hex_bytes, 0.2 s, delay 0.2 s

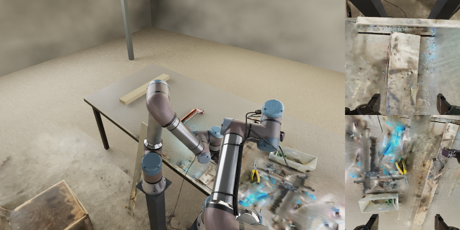R 478 743 754, 30 87 39, -80 1 60, 87. L 271 1147 891, 3 100 -2, -77 4 63, 87. Camera 1220, 0 62 78, 100 0 0

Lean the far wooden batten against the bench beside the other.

800800800800800800002800800800800800800000
